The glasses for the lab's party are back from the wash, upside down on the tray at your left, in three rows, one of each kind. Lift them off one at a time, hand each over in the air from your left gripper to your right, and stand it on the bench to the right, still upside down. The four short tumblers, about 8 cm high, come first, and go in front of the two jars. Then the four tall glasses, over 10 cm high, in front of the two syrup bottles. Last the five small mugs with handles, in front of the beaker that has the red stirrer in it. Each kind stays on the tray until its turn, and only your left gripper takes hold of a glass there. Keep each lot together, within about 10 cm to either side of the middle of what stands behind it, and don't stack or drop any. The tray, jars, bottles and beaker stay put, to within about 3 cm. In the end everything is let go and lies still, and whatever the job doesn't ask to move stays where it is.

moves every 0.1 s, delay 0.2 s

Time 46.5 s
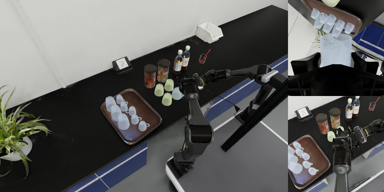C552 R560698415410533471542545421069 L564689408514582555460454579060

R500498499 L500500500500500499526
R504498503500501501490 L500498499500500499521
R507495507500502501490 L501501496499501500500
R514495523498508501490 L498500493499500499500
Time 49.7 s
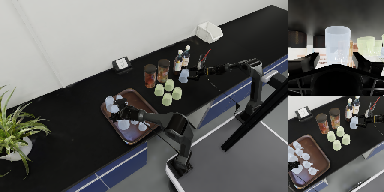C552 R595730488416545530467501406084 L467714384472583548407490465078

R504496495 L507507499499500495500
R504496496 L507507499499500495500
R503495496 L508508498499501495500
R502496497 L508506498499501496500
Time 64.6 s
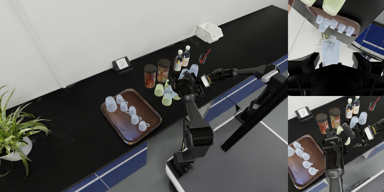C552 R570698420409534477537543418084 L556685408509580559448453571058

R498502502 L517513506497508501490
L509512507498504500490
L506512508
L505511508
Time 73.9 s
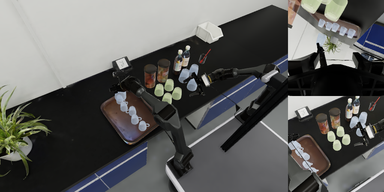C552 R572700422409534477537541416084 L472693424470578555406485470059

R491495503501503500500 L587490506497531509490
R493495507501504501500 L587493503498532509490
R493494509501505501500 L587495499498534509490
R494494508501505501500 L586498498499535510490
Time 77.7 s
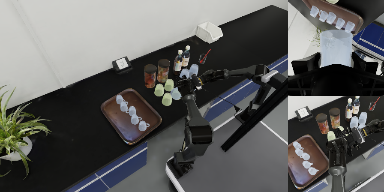C552 R557698414410532469543546422067 L564688409522578558459454579059

L500500500500500499527
L500500500500500499527
R504501504500501500490 L500497499501500500522
R509498506500502500490 L500497496
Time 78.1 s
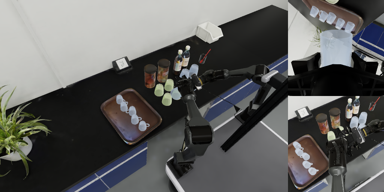C552 R557698414411532469543545422067 L564687409523578558459453578072

R524499516499506499490 L496495490501498500500
R536499525498509498490 L492492486502495500500
R554502535496514498490 L485495477502489499500
R565505539495517497490 L478501472500484498500
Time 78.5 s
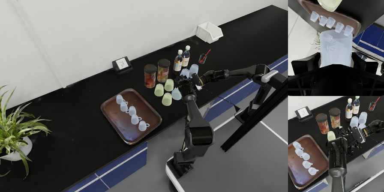C552 R561701417410535472542543420067 L564684408523576561458451576084

R574509539494519497490 L468510466498476496476
R576510537492521498490 L462516463497471495476
R575513536491522499490 L459522461498466493487
R573517536490524500490 L458525461498464492500
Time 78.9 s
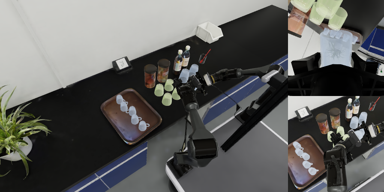C552 R587704433408539494521536409067 L557682398511573567439452563061

R567519541489524501490 L458527463500464492500
R562520544489524502490 L459528464501464492500
R552518552489521504490 L460528467503464492500
R543517557490518505490 L461528470503465492500
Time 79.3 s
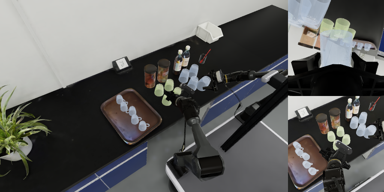C552 R611710447411541519491527404067 L545687387491572569414459531061

R527522559489511505490 L462529474504466492500
R514525561490506505490 L463529477505466492500
R499532551491500504490 L464530481505467492500
R489539541490496504490 L464530485505468493500
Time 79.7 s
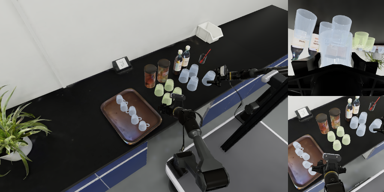C552 R623716465415542532473517405067 L536692379475569568405469496061

R485540525491494503490 L464530489504470493500
R484537514491494503490 L464531491503471493500
R487526503493494504490 L463533495502471493500
R489516497495495504490 L462536498500472492500
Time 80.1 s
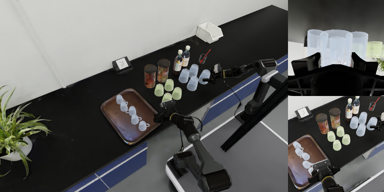C552 R623731481416546529471506405067 L525698375459566563411485457061

R491505494497495504504 L461539501499473491500
R494505493498496503500 L461541502498474491500
R496505491498496502518 L463543503496476492500
R497504490498497501518 L465544503495478492500
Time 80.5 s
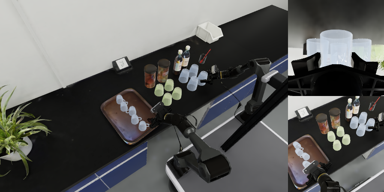C552 R620737484414545525472501404067 L512708377448569550433503426061

R502498489499498501511 L470537501494483495500
R508492489499500502500 L475533498493487496500
R516486485500502502500 L482526494492493499500
R524481484500505502500 L486520492491496501500
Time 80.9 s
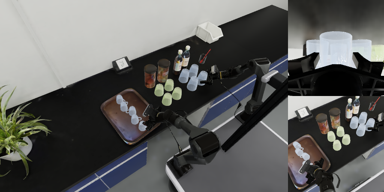C552 R621737483414545525472501404084 L503719381447575539453512413061

R524481483501505502500 L490513490491499503500
R521484483500504502500 L491509489491500504500
R512491486 L492507488491501504500
R505497488 L492507488491501504500
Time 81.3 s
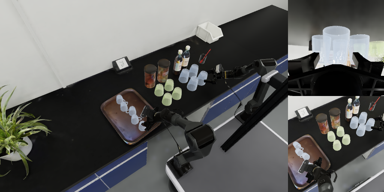C552 R629731481417544533464502407084 L502722382448577537456513411061

R500501489 L492507488491501505500
R499502489498497501500 L492508488491501504500
R499502489499497501500 L493507489492500504500
R499502489499497501500 L495505490494500503500
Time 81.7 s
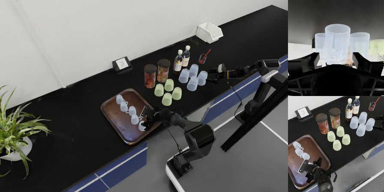C552 R630729481417544535463503407084 L501722382447577537455511412061

R498501490499497501500 L497503493496500502500
R498500493 L499503496
R498499496 L500503496
R499499498 L501502497
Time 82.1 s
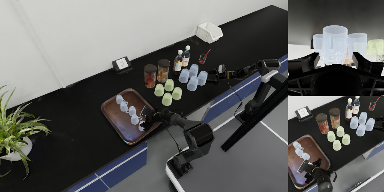C552 R630730478416544533464501407084 L500723380445577533454506411061

L501501498
hold
hold
hold
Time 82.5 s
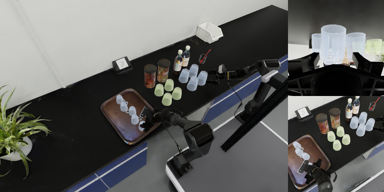C552 R630730478416544532465501406084 L500723380445577532454505411061

R503498499500501500500 L498508501498499498500
R506496498500502500500 L495517502495498497500
R508493493501503500500 L492523503493498496500
R509490489501503500500 L490522504494497496500
R505488481502502500500 L492514505496498497490
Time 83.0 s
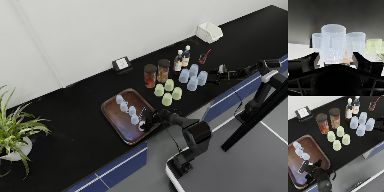C552 R631728477417543534463502407084 L499729379447581527455501410061

R501487475 L494508505498499498490
R493490468502498499500 L496502505500499499460
R488491465502497499500 L497499504501499500460
R482493463502494499500 L498493503503499501460
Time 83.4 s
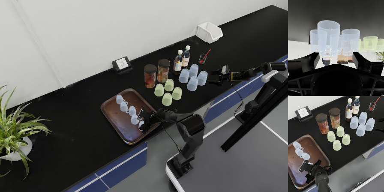C552 R633723469417542536462505408084 L497734380449583522457497410042

R480494464502493499500 L499488503504500502460
R478494467503492499500 L504477501505504504460
R476494470504491499500 L509467500506507506490
R474494473505490499500 L519458497503516509490
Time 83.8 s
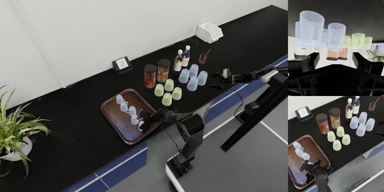C552 R626719455414541529472509404084 L497732380449583523457499410042

R472493475505489499500 L528455494501522510490
R469493478505489499500 L536458493497529511490
R467493481505488500500 L540462494494534511490
R464491485505488501500 L541467499493538511490
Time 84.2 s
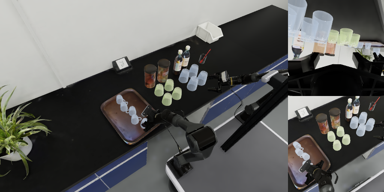C552 R616715445410539518488517402084 L506719377446577535439494421042

R462489489505488501500 L541469505493540511490
R460490490505488501500 L540471512493541511490
R459492491504489501500 L539471518493542511490
R458493491503490501500 L538468528494543510490
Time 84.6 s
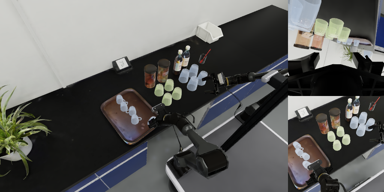C552 R605710437407536504506525403084 L520711374456577546414478454042

R458493492503490502500 L538466536495544509490
R457493492503491502500 L539466543497545509490
R456492492504491503500 L540468548498545508490
R456492491504492503500 L542470555500546508490
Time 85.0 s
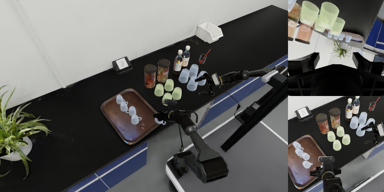C552 R592707432407534490521531407084 L533704379473580553406467503042

R455492490504492503500 L544470559502546507490
R455491488503493503500 L547470563505546506490
R455490486503493504500 L550469565507545505490
R455488484503493505500 L548470560510540504490
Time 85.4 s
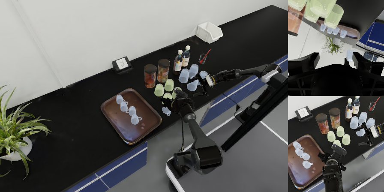C552 R578705426408532478533536413084 L546698391496584554424462553042

R455487482503493505500 L545472553511534502490
R459486482503494505500 L534475541511524500490
R463486483503495505500 L526477531511516498490
R472488490502498504500 L517479522510508497490
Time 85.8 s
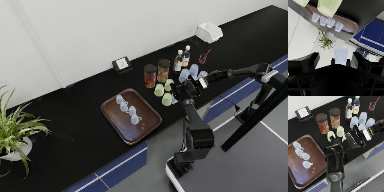C552 R565702418410528467543542420084 L558695404515584552455459579042

R479490495501500503500 L512480516510503496490
R486493501500502502500 L509480514509500495490
R490494504500503502500 L508480513509499495490
R491494506500504501500 L508481513509498495490
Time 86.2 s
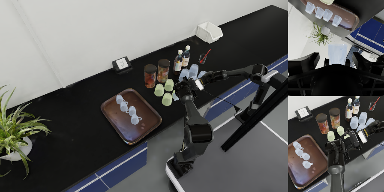C552 R560700414411526462546545423084 L560695406519584552463457582042

R492493506500504502500 L508481513509498495490
R492493506499504502500 L506483512508498495490
R492493506500504501500 L503487508506498497490
R493494505500504501500 L501491504504499498490
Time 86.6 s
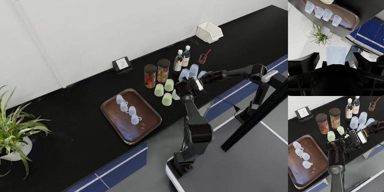C552 R559701414411526462546545423084 L562693408521581555460455580042

R496496504 L500495502
R498498502 L500496500
R499498501 L499497500
L499498500
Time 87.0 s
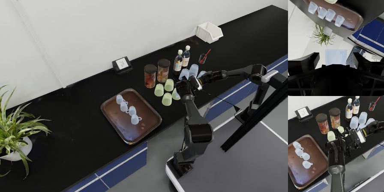C552 R558700415410525465543545422084 L562691409522579557459454579042

hold
hold
hold
R500499499500499500473
R500500499500499500473
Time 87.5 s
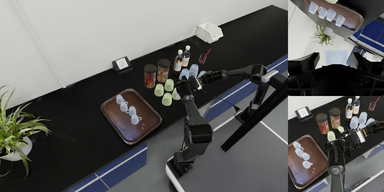C552 R557699415410525465543545422084 L562691409522579558459454579042

R500500499500499500460
R501501499500499500460
R501501500500500500460
R501501500500500500460
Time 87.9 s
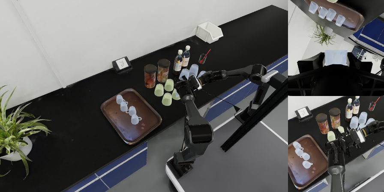C552 R557699415410525465543545422050 L562691409522578558459453578042

R501501500500499500460
hold
L500500499499500500526
L500500499499500500526
R504500503499501500490 L500499498500500500522
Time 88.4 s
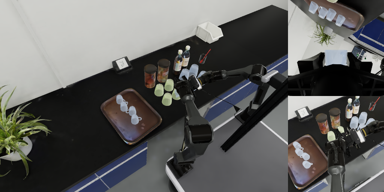C552 R557699415410525465543545422050 L562691409522578558459453578045

R507498507499503500490 L500499496
R515494521499507500490 L497496494501498500500
R522489532498511501490 L495495492501496500500
R532482549498517503490 L488495492500491498500
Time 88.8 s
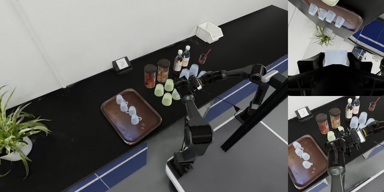C552 R559701417410526467542544421050 L562688409522577560459451577067

R539480560497521504490 L480498493499487497500
R545480567496524504490 L470503495498481495493
R548481570496525505490 L464507496497477493493
R550487570495526504490 L457512498496472491500
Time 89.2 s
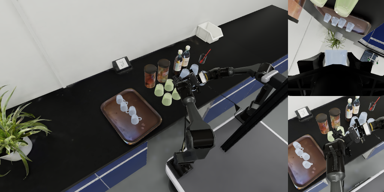C552 R572696435404524486523543413050 L558684408517574564448451570064

R551493569493526504490 L453515500495469490500
R552500568492526503490 L451518500495468490500
R553505567491525503490 L450521499495468489500
R554512566490525503490 L450526498494468489500
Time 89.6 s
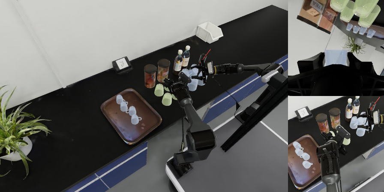C552 R589693457403521514495540408050 L545684408504575566423461550061

R554518564489524503490 L450529496494467489500
R554526563488523503490 L450531493494467489500
R554532561487522503490 L450532491495467490500
R554536558487521503490 L451533489495468490500
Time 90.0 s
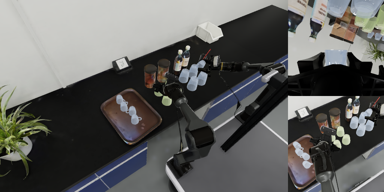C552 R608697479410521539468531410050 L530689409491578562405475518061

R554537556487520503490 L452534487495468490500
R553537554489519504490 L452536484495468491500
R552537554490518504490 L453537482495468491500
R542539551492514503490 L454539479495468491500
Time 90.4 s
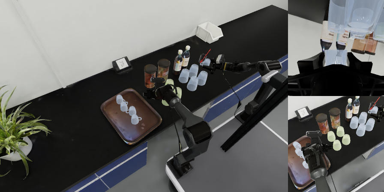C552 R626711496422527556447516417050 L515696407480581554402488481061

R532539548494511503490 L455541477495468491500
R516541543495506502490 L456542475495469492500
R505541539497502501490 L458543473494469492500
R497537529498499501490 L463543473494472493500
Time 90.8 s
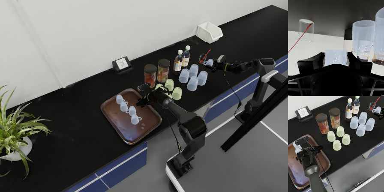C552 R639727512430532564434506425050 L500706402472586543416499446061

R494532521498498501490 L468542474493476494500
R494521512 L476537477493482496500
R494511507500498501490 L481532479493487497500
R494500503 L488524484494492498500
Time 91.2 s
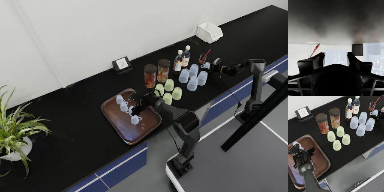C552 R639744520431536562433501426050 L488717397468590531437505423061

R494493502503498501490 L492519486494497499500
R494492500503498501520 L496513489494500500500
R494491499502497500520 L497510490494501501500
R498489495502498500516 L498509490494502501500
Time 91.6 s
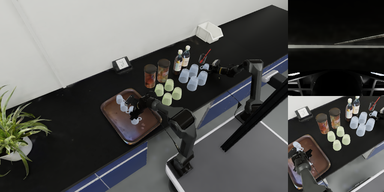C552 R639746521431536563433500426053 L485722395469591527444505417061

R501485493 L498508490494502502500
R507481487501500500500 L498508490494502502500
R513477483501501500500 L498508490494502502500
R513478482501501500500 L500507492495502501500
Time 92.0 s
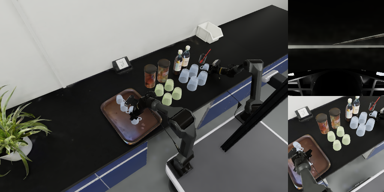C552 R640745520432537563432499427069 L485722395468591527444504417061

R512480483501501500500 L501505494497501500500
R506485487 L501503496
R501489491 L501502498
R498491494502498500500
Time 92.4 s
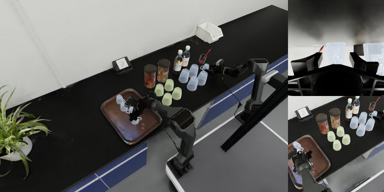C552 R645741516434538565429498429069 L485724393467591524443501418061

R497492495502497500500
R497492496502497500500
R497492496502498500500
R497493496
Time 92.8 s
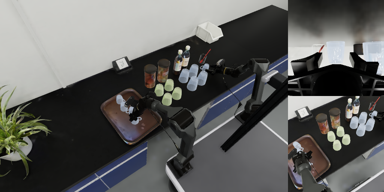C552 R645740515434538565429498430069 L485724393467591524443501418061

R497496496
R498498498
R498500498
hold
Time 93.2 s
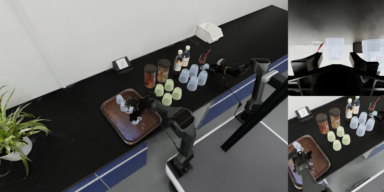C552 R644738515433537565430498429069 L485724393468592524443501418061

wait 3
R500495501501500500500 L498509500498500499500
R500489501502500500500 L497518501496500497500
R499476500505499500500 L495523502495500496500
R498465499508499499500 L494523503496499497500
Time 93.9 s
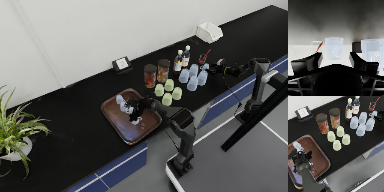C552 R644737515433536565430499428069 L485727393469593521443500418061

R492457491509498499500 L494514504498499498490
R487454483509496499500 L494507504499499499490
R477461470507493499516 L494499504501499501460
R469469459505491498516 L495496504502500501460
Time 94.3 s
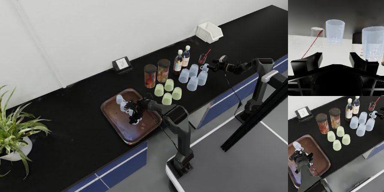C552 R643723513432530567431507428069 L484735393474595516443498418052

R465478451503489498508 L496490503503500502460
R464483447502488497500 L497486503503500503460
R465486445502487497500 L503475505504504504460
R465488445502487497500 L509464507505508506490
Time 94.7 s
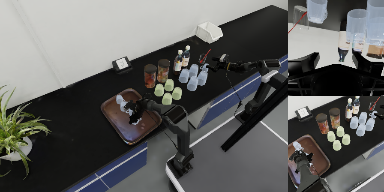C552 R633712498425527560441514420084 L484735393474595516443498418043

R465490445502486497500 L522452510505518509490
R464492446503485497500 L536447515504525511490
R464494446503484497500 L548447518502534512490
R463496447503483497500 L554448519501539513490
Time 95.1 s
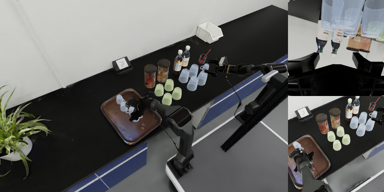C552 R622706481417526549454520413084 L488726394470593522434496425043

R462498448503482497500 L556452518500542514490
R460500450503481497500 L557455518500543514490
R458503452503480497500 L556459518499543514490
R457505453503480497500 L556461518499542514490
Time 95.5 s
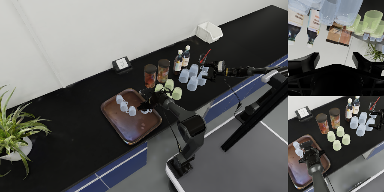C552 R607700460408525529478529407084 L510709400471589536407483467043

R454506456503480497500 L555463519500542514490
R451506459503479497500 L555463522501542514490
R449509461502480497500 L555467523501543514490
R448513461502480496500 L556470523500543514490
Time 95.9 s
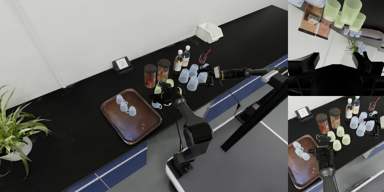C552 R593698442404526505505535407084 L530701402479587544406469516043

R448514463502481497500 L556473522500542513490
R448514464502482498500 L557476522500542513490
R450510467502485499500 L552482520499537511490
R452506468502487501500 L548487518499532510490
